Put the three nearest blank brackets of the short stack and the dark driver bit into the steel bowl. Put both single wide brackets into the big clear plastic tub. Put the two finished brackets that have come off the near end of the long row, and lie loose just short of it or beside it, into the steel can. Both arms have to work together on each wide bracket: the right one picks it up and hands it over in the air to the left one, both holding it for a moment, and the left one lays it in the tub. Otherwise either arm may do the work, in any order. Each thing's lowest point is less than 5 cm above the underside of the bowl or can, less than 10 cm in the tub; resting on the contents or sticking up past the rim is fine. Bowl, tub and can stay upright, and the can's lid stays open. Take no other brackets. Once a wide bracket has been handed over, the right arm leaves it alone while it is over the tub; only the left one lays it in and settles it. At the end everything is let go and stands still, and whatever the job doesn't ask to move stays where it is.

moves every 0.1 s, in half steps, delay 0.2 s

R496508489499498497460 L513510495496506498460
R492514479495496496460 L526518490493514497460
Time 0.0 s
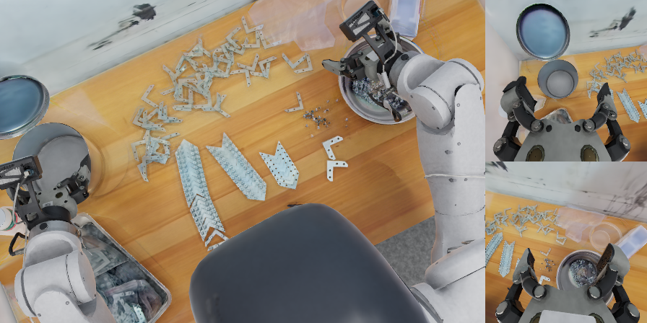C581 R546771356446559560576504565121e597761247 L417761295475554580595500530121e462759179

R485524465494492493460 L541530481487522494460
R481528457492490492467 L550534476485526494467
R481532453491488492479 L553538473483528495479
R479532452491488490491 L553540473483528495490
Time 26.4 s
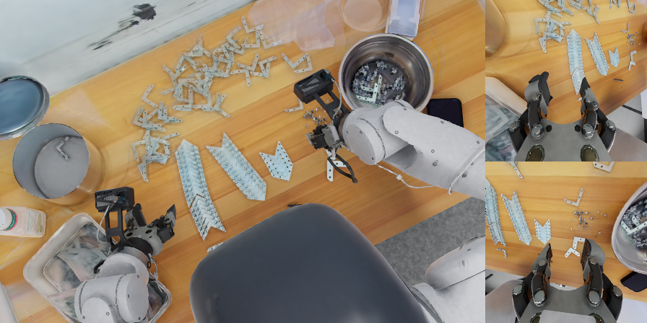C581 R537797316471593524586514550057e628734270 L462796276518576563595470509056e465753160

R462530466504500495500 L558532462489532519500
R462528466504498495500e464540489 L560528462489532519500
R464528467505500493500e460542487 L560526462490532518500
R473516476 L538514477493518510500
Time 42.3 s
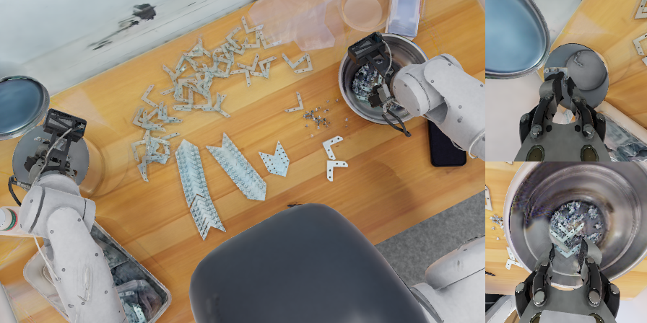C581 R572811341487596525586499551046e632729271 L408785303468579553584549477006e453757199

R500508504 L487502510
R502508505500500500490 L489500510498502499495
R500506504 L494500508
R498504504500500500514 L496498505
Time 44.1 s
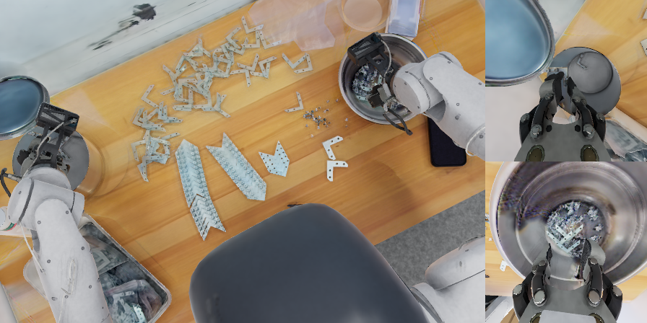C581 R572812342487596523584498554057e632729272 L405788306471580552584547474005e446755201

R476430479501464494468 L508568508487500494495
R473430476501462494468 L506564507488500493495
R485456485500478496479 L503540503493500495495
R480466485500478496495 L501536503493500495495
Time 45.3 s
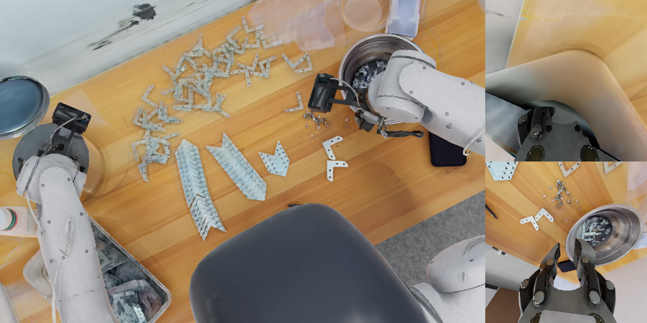C581 R558793324489599510527493596025e631722280 L406815307480591536589532467014e444751210

R480526481499462493500 L499448497512500507500
R485536485499462493500 L497440497512498507500
R486544483496462494500 L498440495512498507500
R488542486496466494500 L496442494513500506500
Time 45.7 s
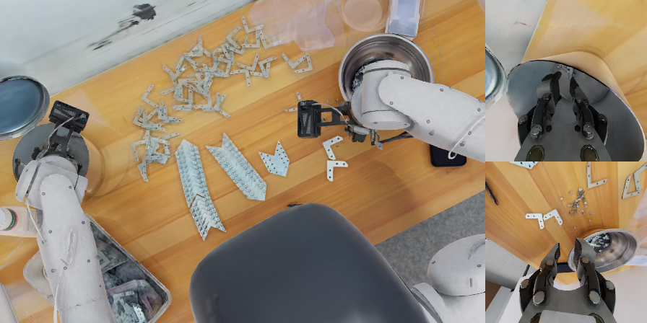C581 R554798319491599506499494600025e628724283 L406806307476588542587538469015e444753207

R490536489498474495500e484502517 L496450489509500504500
R491528492500478496500e488494519 L494458489507500505500
R499514497500486496500 L498476495
R500510500499490497500 L499482493504500502500
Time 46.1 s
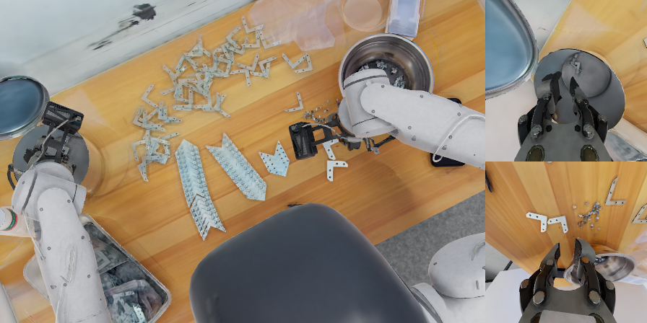C581 R552805316494600503476496597025e624727284 L405795306473583548586544473015e445754202

R496514498499490497500 L497482492
R495514496499490497500 L497480492504500502500
R495512496500490500500e496486515 L496482494
R499510497500492500500e497482516 L498486495503500503500
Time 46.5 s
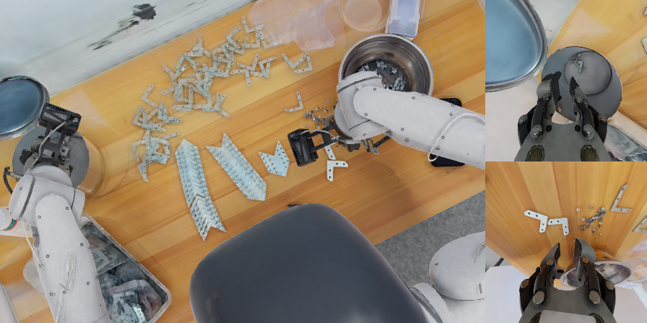C581 R552808316497600502468497595025e623727286 L405790306472582551585546474015e445754201

R506508502502494496500 L498486495
R503506503501494498500 L498488495
R499508497499492497500 L498488495502500501500
R499506497 L497490497e491498490
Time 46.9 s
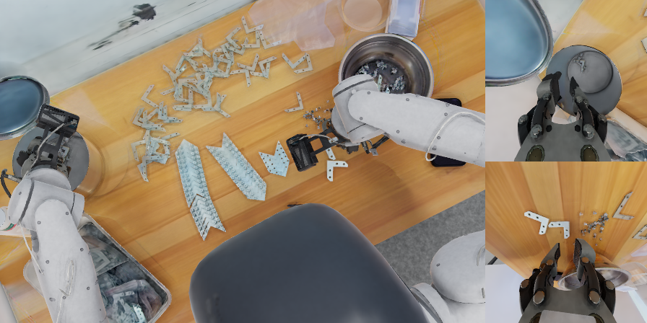C581 R551810315497600502462497593025e622726288 L405788305471580552584547474015e445754199

Re497488512 L499496497
Re500486511
R505498504
R503498503
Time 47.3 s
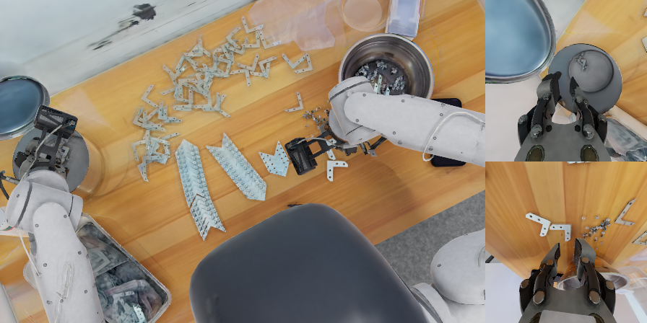C581 R551811314498600501459498591025e621726289 L404786304470580552584548475015e444754198

hold
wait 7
R504516502
R506532501500504500500
R506542496
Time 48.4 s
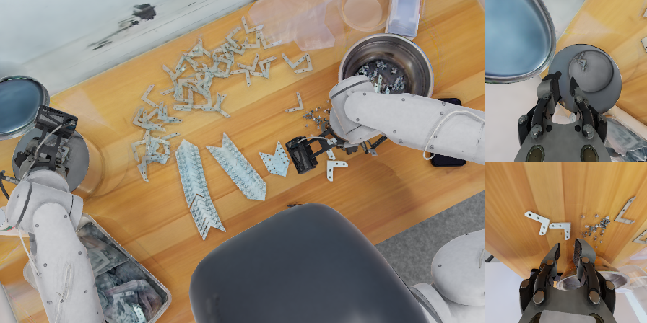C581 R551811315498600501460498592025e621725289 L404786304470580553584548475015e444754198

R499540493
R498530495
R496522494
R498512495499498502475
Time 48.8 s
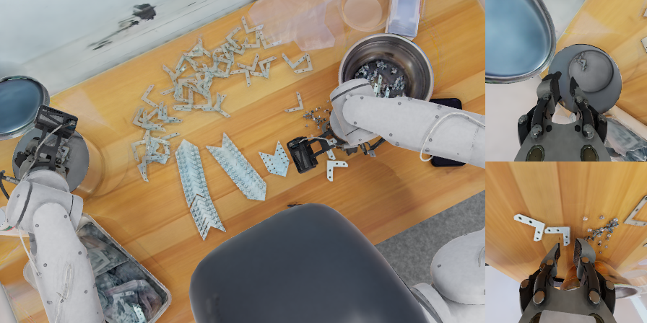C581 R552818316498600502462498592025e620727289 L404786304470580553584548475015e444754198

R498506495499498502475e498496506
R500504496498500499485
R502504496499500497491
R502504496500500500491
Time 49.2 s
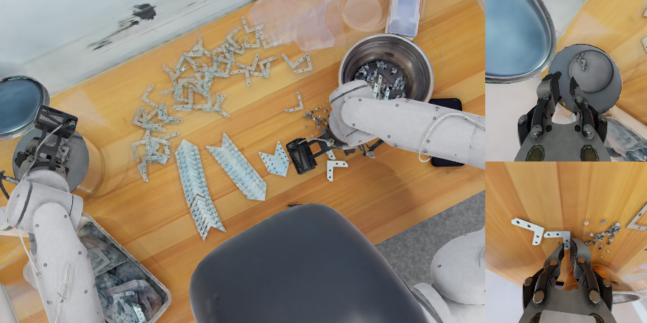C581 R552820316497600501461498592010e620727289 L404786304470580553584548475015e444754198

R500504496500500500491
R500494496
R502484496
R499462497
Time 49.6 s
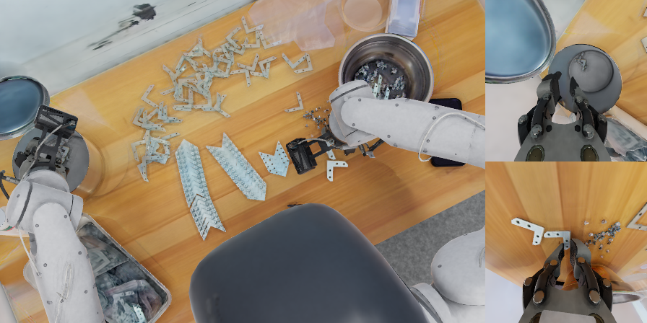C581 R552820316498600501461498592010e620727289 L404786304470580553584548475015e444754198

R497446503
R495462507
R496484505
R497496501
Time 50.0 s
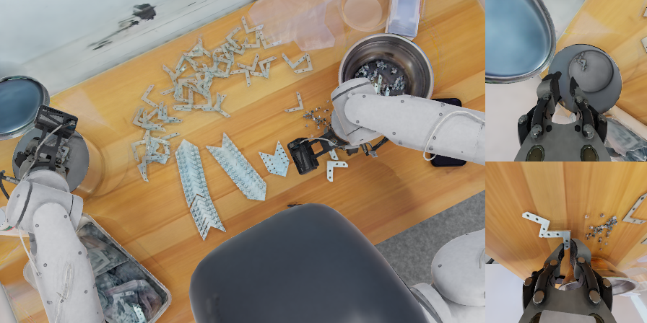C581 R552814315498600501462499592010e621725290 L404786304470580553584548475015e444754198

R497496501
R497496501
R497496501
hold
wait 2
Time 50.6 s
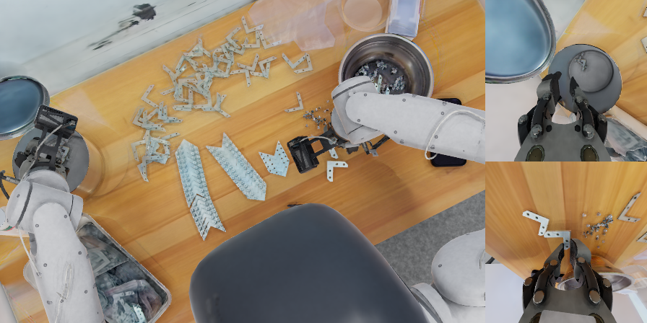C581 R552812315498600501461498592010e621724290 L404786304470580553584548475015e444754198

hold
R486496498498502504491 L512498497505502493506
R472490494498502510491 L526498496511504485506
R455484494497504516491 L537496494517506477500
R445480492496506520491 L545494491519506471500
R439478489496506520491 L549494488520506467500
R436478488495506522491 L550494489520506467500
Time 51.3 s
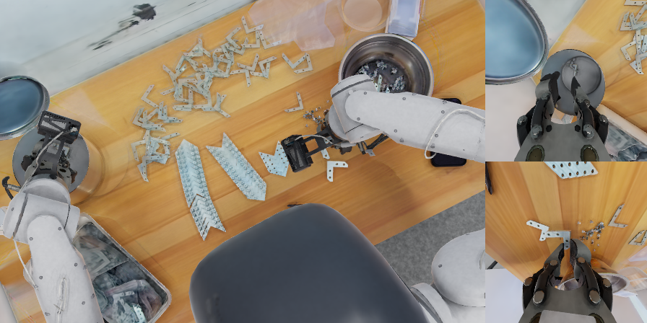C581 R546810314490600500464497593010e621724290 L411785304482578560589539476020e445755194

R434478487494506524491 L550494489520506467500e509502454
R436478488495508522491 L552494490523508466500e503500451
R436478486495506522491 L548496486522508468500
R435478485495506522491 L548498484520506467500
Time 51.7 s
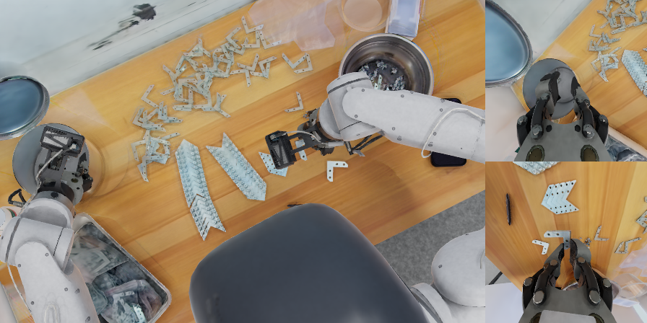C581 R534805312475597497469495595010e620725290 L423783303504569573595521475020e449757187

R436478486493506521491 L549494486520506467500
R435478483492506523491 L551494487520508467500e503496462
R436478486494508524491 L551496487516506468500e497494462
R439478485495506522491 L554502486512504468500
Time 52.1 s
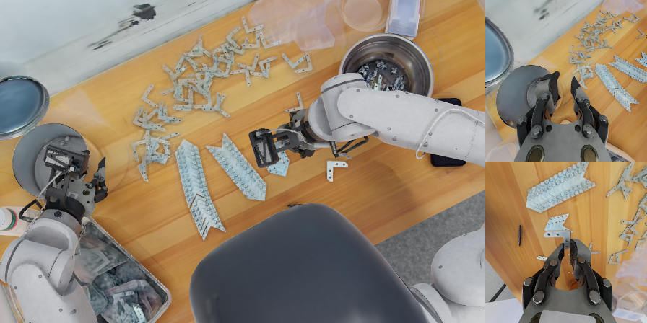C581 R521801310461592495475494597010e618727290 L433781301523553582596502471020e452757179

R437478484495506522491 L562500487503498468500
R435478485495506522491 L565498486494492469500
R436478486495506522491 L571492487487488470500e535502480
R436478486495506522491 L573490488481488472500e538502482
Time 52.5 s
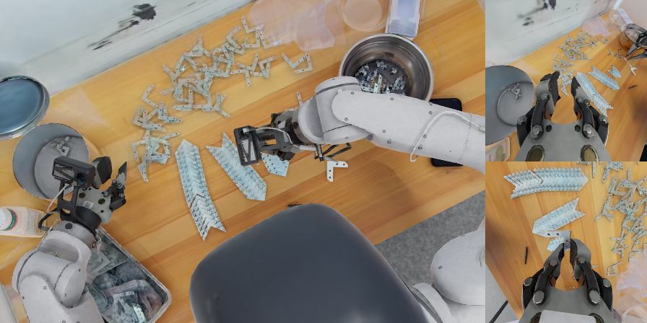C581 R509796308447585495481494598010e616730290 L444780298534542584594482471020e456756174

R438480487493508521491e480532487 L578490486481488472500
R438480487493508521491e478534486 L575488488482486471500
R461488490496504514491 L547494492490492483500
R466490492497502512491 L542492494491494485500
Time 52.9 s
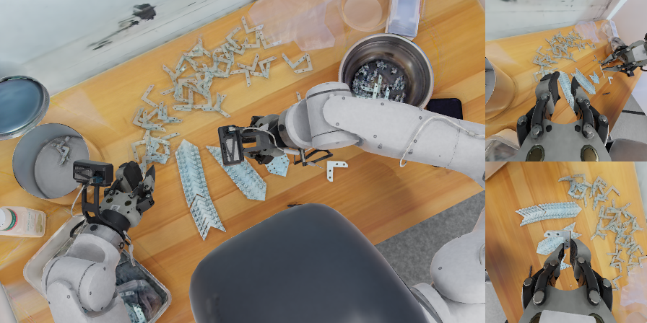C581 R496791306435575495487495599010e612734289 L458779296534546582591460485020e464757171

R463488495496504514491 L543494492487492484500
R462488492496506514491 L548490495488494482500
R476494494497504507491 L526494496493496491500
R481496494498502506491 L520496498496496494500
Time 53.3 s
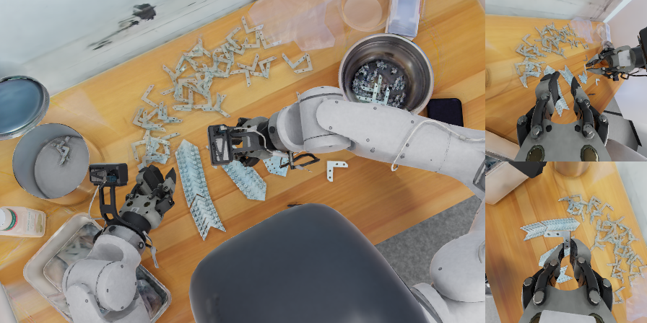C581 R489788304428569495490496599010e610738288 L467778294535549580586449494020e471757170

R480494496499502506491 L521498496495494491500
R480494496499502508491 L526496496493496491500
R483496495498502506491 L519498497494496493500
R486498498498502504491 L513496499496498494500
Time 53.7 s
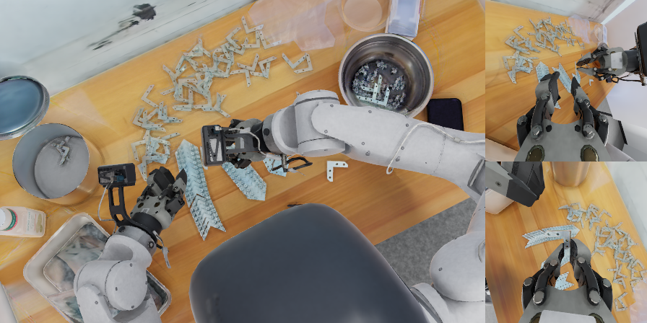C581 R485786303424565496492496600010e608739287 L472777293536550579582443499020e475757170

R486498498498502504491 L514498497496498494500
R487498499498502504491 L513496499498496495500
R488498497498502504491 L513498499497496497500
R490498498 L510500498497498497500
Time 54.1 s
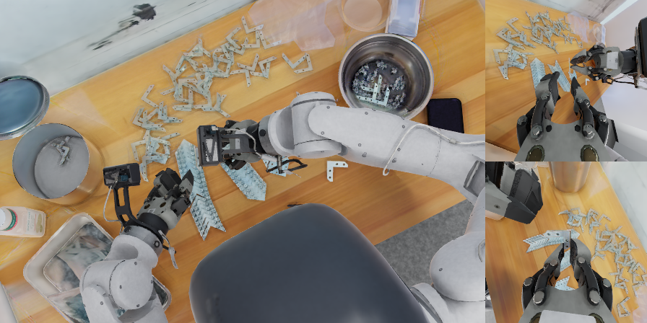C581 R482785303423563496493497600010e607740287 L475777292536551578579439503020e477757170

R494500499 L506498501
hold
hold
hold
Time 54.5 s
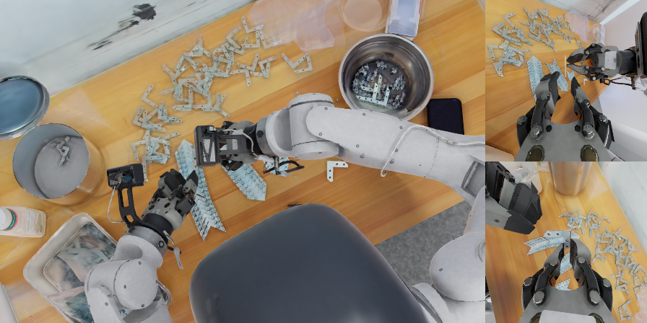C581 R481785303422562496493498600010e606741287 L477777292537552577578438505020e479756170

hold
L502506510
L506512518
L507514518
L506508511
L505506509
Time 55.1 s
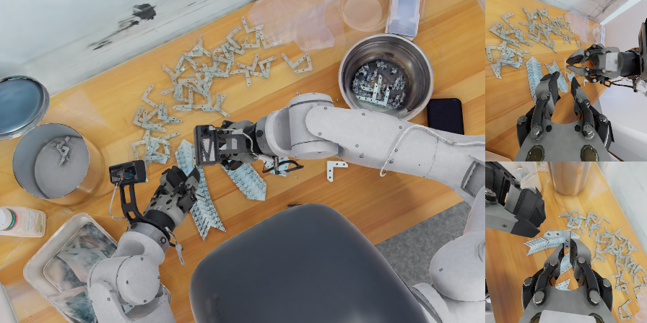C581 R481785303422562496493498600010e606741287 L478778294537552577578438505020e479757172

L504508511
L505508513
L504508511
L502506510
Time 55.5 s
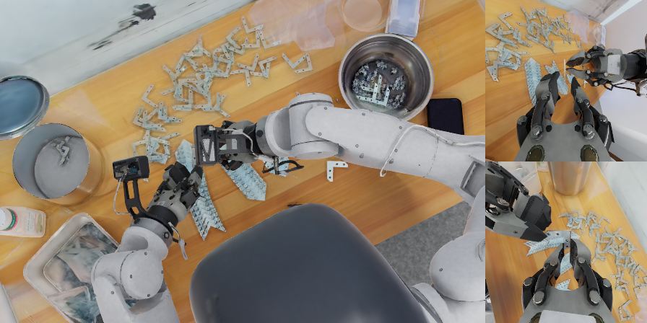C581 R481785303422562496493498600010e606741287 L479779296537552577578438505020e479757173

L503506508
L502504505500500500480
L501502503500500500480
L499500502500500500490
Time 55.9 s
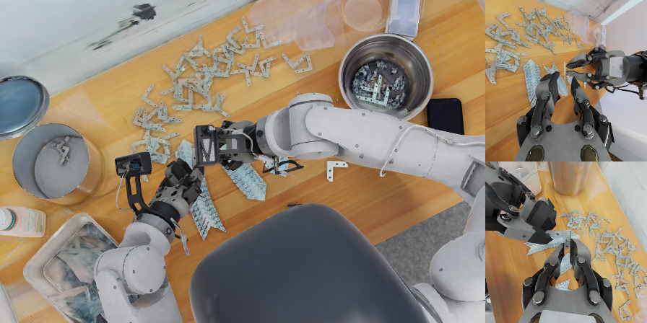C581 R481785303422562496493498600010e606741287 L479780298537552577578438505015e479757174

hold
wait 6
R501500498499500502514
R501500498499500502510
R501500498500500500507
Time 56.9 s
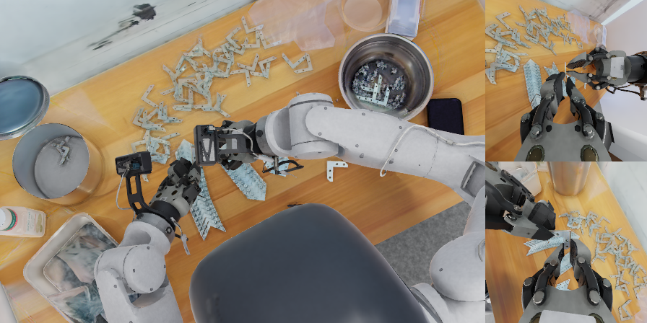C581 R481785303421562496494498600011e606741287 L479781298537552577578438505002e479757175

hold
hold
hold
R510490502
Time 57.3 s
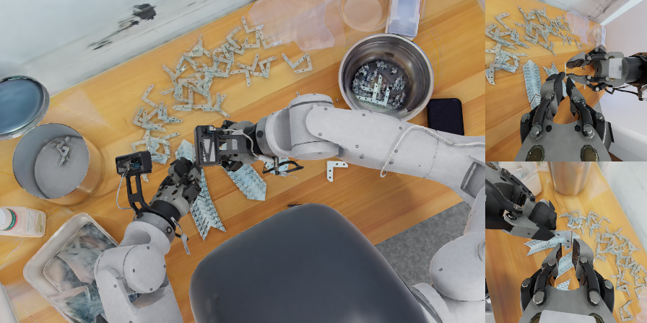C581 R481785303421562496494498600019e607741287 L480780298537551577578437505002e479757175

R523482503
R537476505 L494492489503498503499
R547478503502500496500 L488484477507494505499
R554490501499500491506 L480482461511492505499
R558500503499502487506 L472486449515490506499
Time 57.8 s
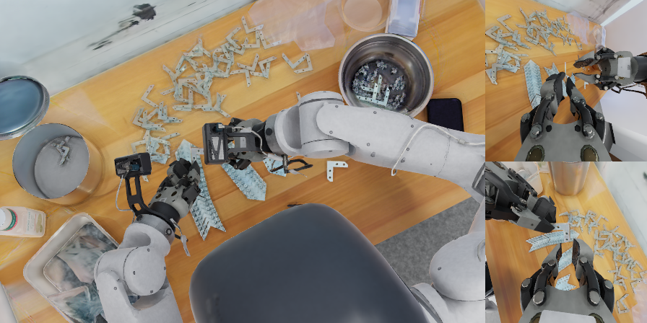C581 R485781303421562496494498600019e611738287 L479779297535551579579438504002e480757173

R560514502502502481500 L464498441515488506499
R561522500502502479500 L462508436513486506499
R559528499501502478500 L461514433512486507499
R560530497499504476500 L463516434512488507499
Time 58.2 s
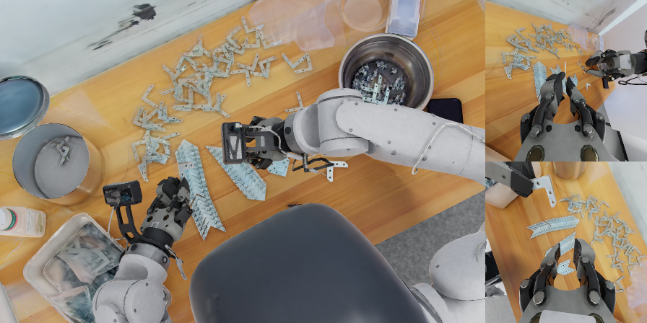C581 R497782303428569497494498600025e617733286 L473776288527543586581442503002e483752160

R561532496499504476500 L461518433512488507499
R561530496499502478500 L459518432512488507499
R563532496499502476500 L459520432508488506499
R562532498499502476500e513496490 L461520433504488506499
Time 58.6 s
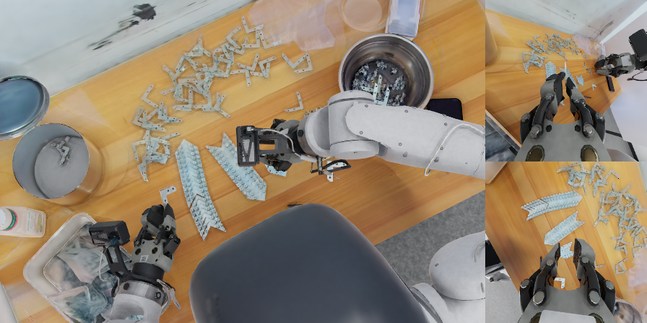C581 R508788303440580499496498600025e621729286 L466777276518533593584446503002e486743147

R558532497499502476500e511498490 L461520433496488505499
R558530497501504478500 L461518433489488504499
R558530497501504478500 L460512435483488504499
R563532496499502476500 L460512435480488502499
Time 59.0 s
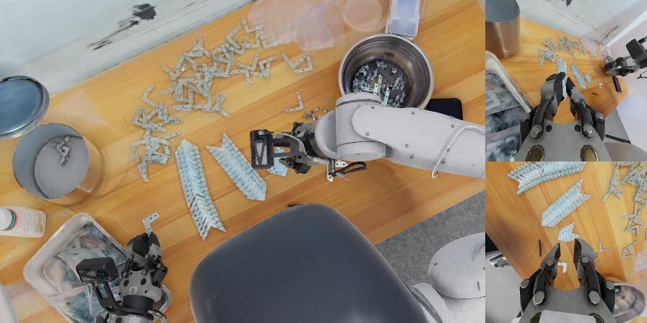C581 R520794303454589500498499600025e624728285 L458780263509532594585449510002e489735139

R562532498499502476500 L460510435480490502499
R561532500501504477500 L462512436480490502499
R562534498499504476500 L461512438480488502499
R563534496499502476500 L461512438480488502499
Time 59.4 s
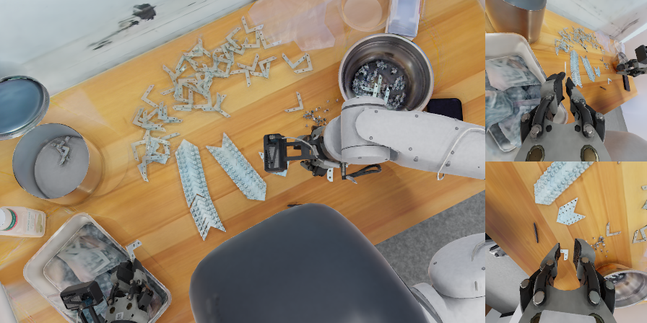C581 R532800303469595501500499600025e626726284 L451783251501545589585453523002e491728133

R538520499500502485500 L475508461488492502499
R533518499499502487500 L481516474488494502499
R538520499500502485500 L480524476487492501499
R538522499500502485500 L478524475487494501499
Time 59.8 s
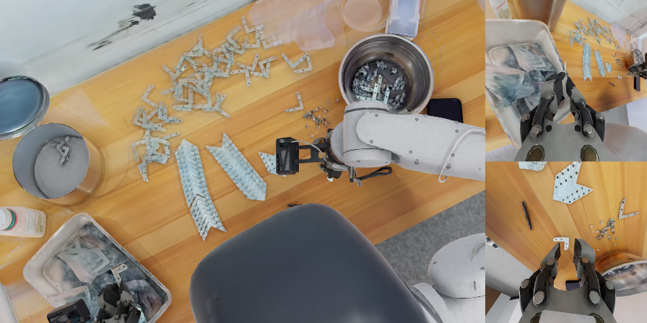C581 R542805302482598502501499600025e626725284 L445785242495555584584457533002e493722131

R531518498499502487500 L483522484488494502499
R527516498500502489500 L486522492490494502499
R520514498501500492500 L493520497493496501499
R517512496499500493500e501490509 L495518496
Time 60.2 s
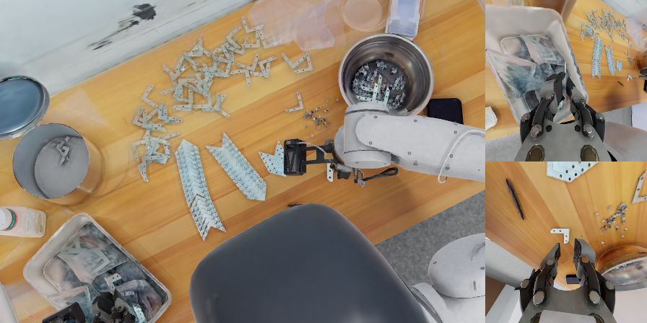C581 R549808303492600502502498600025e626725284 L441790238491562578583461541002e493723131

R516510498498502495500e500488511 L495514496496498500499
R515506504500502496500 L494514498
R515506504502502494500 L496512500496498500499
R511504500 L496510498
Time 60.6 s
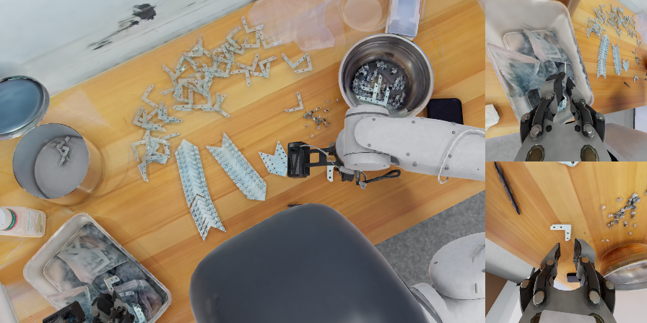C581 R552811302496600501503499600025e626724285 L440793237489565576582463543001e493724132

R504502500 L496506498500498500519
L496508498500498500519
L498506499500500500515
Re499492508
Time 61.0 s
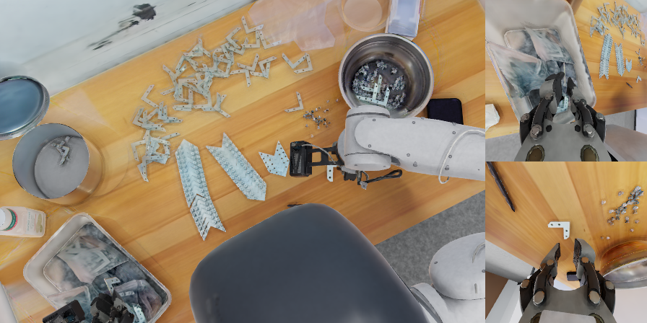C581 R553811302498600502504498600025e626724285 L439795237488566575582464545010e492725132

Re499492508
hold
hold
hold
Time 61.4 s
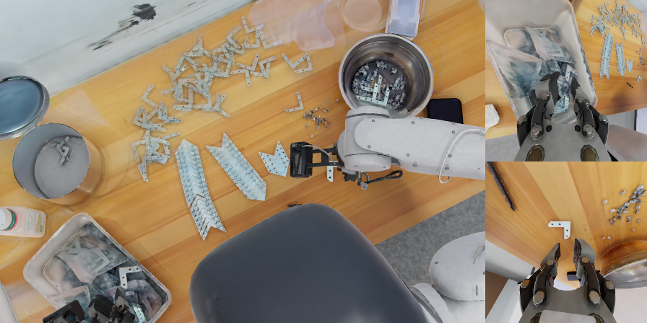C581 R553811302498600502503498600025e626723285 L439795237489566575582464545019e492725132

hold
R499516497
R498532499498502499500
R501540498
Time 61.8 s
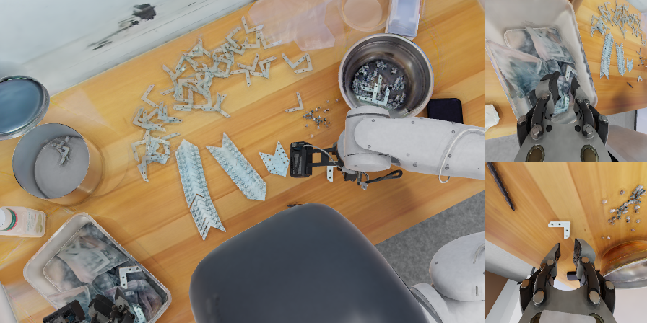C581 R553812302498600502503498600025e626723285 L439795237489566575582464545019e492725132

R500540496
R500530496
R500522496
R499512497500500500475
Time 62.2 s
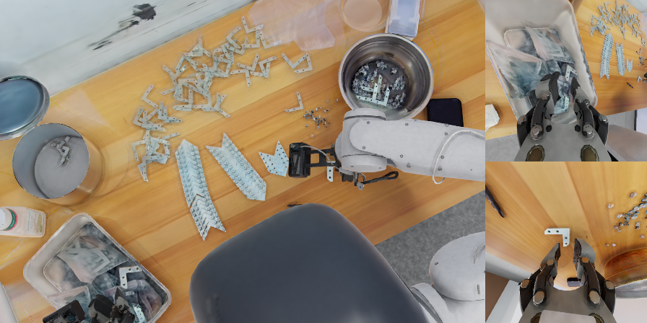C581 R553818302498600502505498600025e625726285 L439795237489566575582463545019e492725132

R499506497500500500475
R501504498500500500486
R501504498500500500491
R501504498500500500491
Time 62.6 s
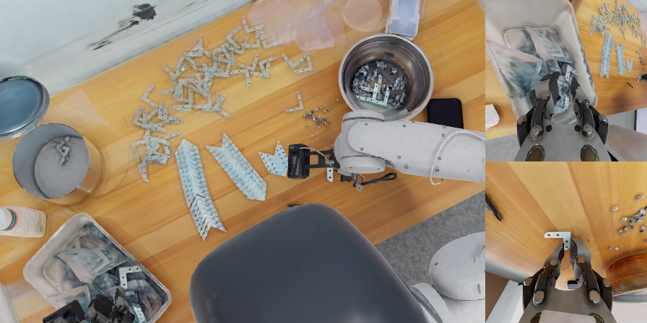C581 R553820302498600502505498600010e624727285 L439795237489566575582463545019e492725132

R501504498500500500491
R501492498
R501482498
R503464499
R500448504
R499462506
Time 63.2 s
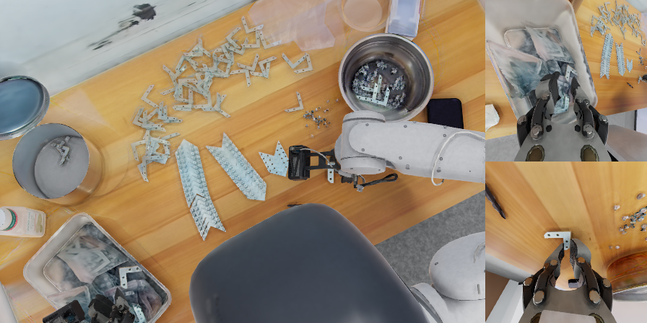C581 R553818301498600501504499600010e625726285 L439795237489566575582464545019e492725132

R498484506e501486509
R499498502e499492508
R498498504
R498498504
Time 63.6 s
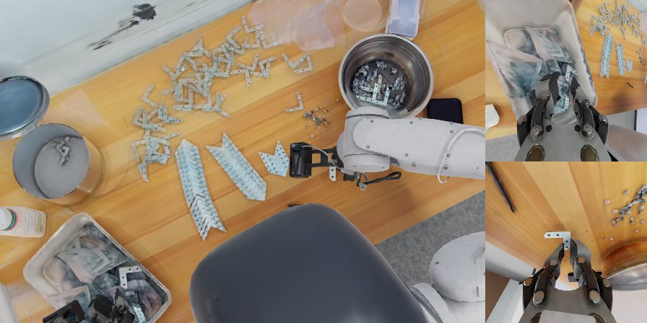C581 R553812301498600502505498600010e626723286 L439795237489566575582464545019e492725132

hold
hold
hold
hold
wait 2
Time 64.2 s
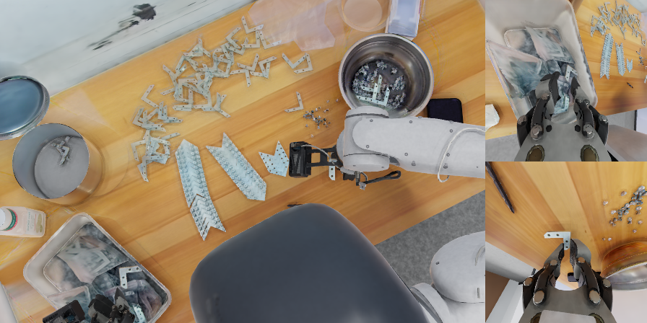C581 R553812302498600502504498600010e626722286 L439795237489566575582464545019e493725132

R487496499498502504491 L503482488
R474490500498502510491 L506464476
R456484501497504516491 L514456482507502494500
R445480500497506518491 L521458492515502491500
R437478499498506521491 L525470517523504488500
R433476499497504523491 L531482539527506483500
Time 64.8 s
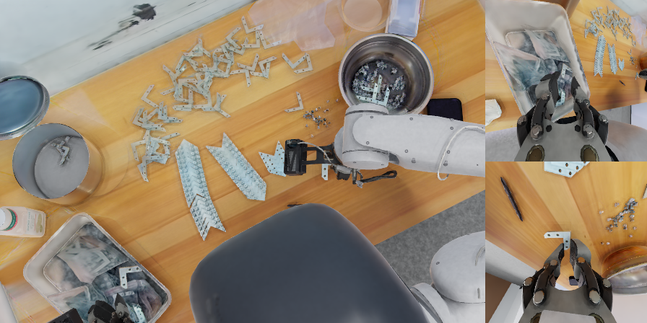C581 R548810302491600500507501600010e625723287 L441788235491562578581459542019e494721130

R434476498497504523491 L534490554530508480500
R433476499497506523491 L534490558532508481500
R435478498495506522491 L534492558532508481500
R435478498495506522491 L536492559532508481500
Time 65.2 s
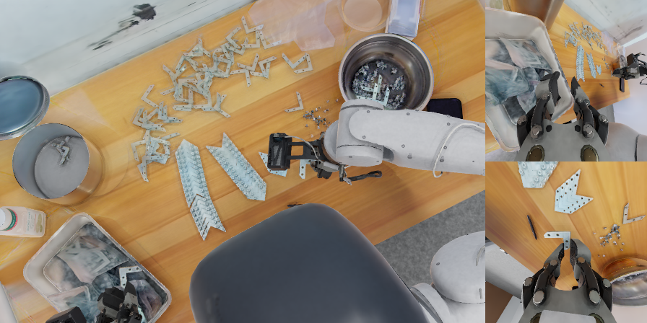C581 R535806301476597498511504599010e624724287 L447784243501546589577443528019e492723131

R437478499497506523491 L536492559530508480500
R435478498497506523491 L535490561530508480500
R436480497495506522491 L535490561523510486500
R436480497495506522491 L535492561517510490500
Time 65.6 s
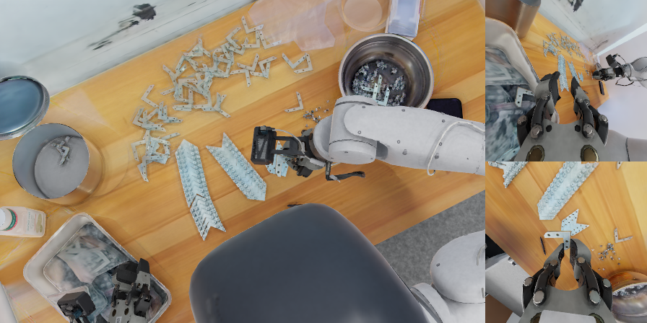C581 R522801301461592497514509599010e622727288 L454781254511524596569429510019e489732136

R436480497495506522491 L537490561503514497500
R437478495495506522491 L537492561490514502500e473528523
R437478495495506522491 L537484561485516509500
R437478495495506522491 L541484561483518510500
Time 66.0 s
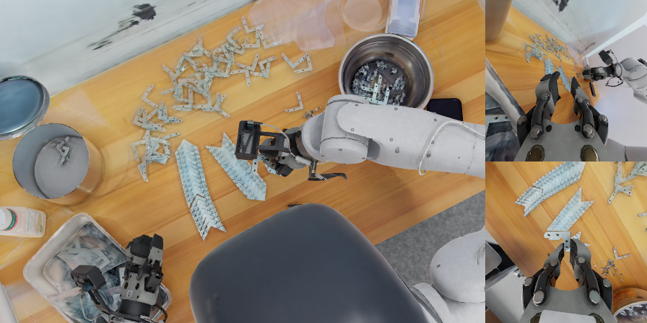C581 R510797301447585496516514598010e619730288 L460781266519517597566425500019e485740142

R438480497495506522491 L539482562482518512500
R436480497495506522491 L539482562482518512500
R462488497495504511491e482524490 L525484539491510507500
R467488495495502511491e485524489 L522484535492510508500
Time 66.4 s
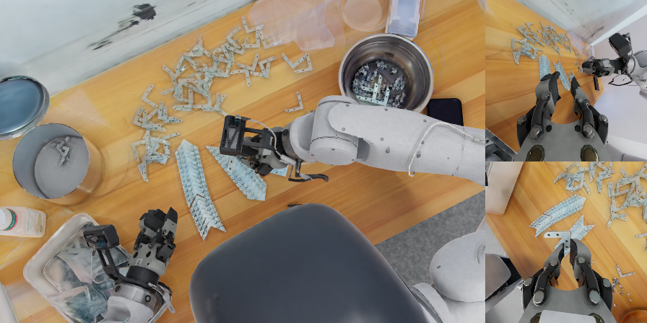C581 R498792301435576496517520596010e615734288 L468780277528533590571430503019e479746148

R462486497496504514491 L523494534486510507500
R460488496496504514491 L524484541491510507500
R476494496499502508491 L516490524494506504500
R481494498499502506491 L514492519494506504500
